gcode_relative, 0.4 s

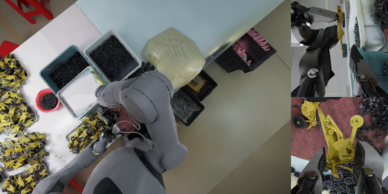R 320 -152 159, -14 9 -99, 94 33 -11, 37. L 284 -84 150, 43 -90 -3, 2 4 -100, 20. Camera 206 -293 930, 4 -3 -100, -64 -77 0

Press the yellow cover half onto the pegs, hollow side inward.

T1 G91 G1 X0.0 Y0.0 Z0.0 A0.0 B0.0 C0.0 S0.0
T2 G91 G1 X5.7 Y-9.6 Z-1.2 A0.5 B-0.3 C0.6 S21.2
